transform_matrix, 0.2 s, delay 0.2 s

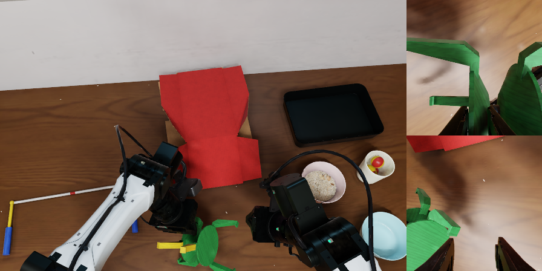R 234 -119 169, 36 36 -86, -2 -92 -39, 32. L 234 26 121, -31 -43 -85, -25 -82 51, 15. Camera 69 3 896, 47 -3 -88, -8 -100 -1
right matrix: 0.934 -0.022 0.357 0.234 -0.158 -0.921 0.356 -0.119 0.321 -0.389 -0.864 0.169; gripper: 0.032
left matrix: 0.916 -0.251 -0.312 0.234 -0.372 -0.823 -0.430 0.026 -0.149 0.510 -0.847 0.121; gripper: 0.015

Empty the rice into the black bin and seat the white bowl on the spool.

right matrix: 0.923 -0.214 0.319 0.285 -0.274 -0.949 0.157 -0.170 0.269 -0.233 -0.934 0.156
left matrix: 0.915 -0.251 -0.315 0.234 -0.372 -0.827 -0.421 0.029 -0.154 0.503 -0.851 0.118; gripper: 0.000
